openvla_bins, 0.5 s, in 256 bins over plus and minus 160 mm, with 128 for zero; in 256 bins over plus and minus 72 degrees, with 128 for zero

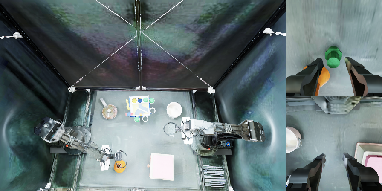R 253 236 995, 1 41 91, -2 91 -41, 33. L -250 433 1112, 1 41 91, -6 -91 41, 42. Camera 1241, -1 -41 -91

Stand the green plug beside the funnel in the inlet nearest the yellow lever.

128 128 128 128 128 128 147 128 131 133 128 128 128 121
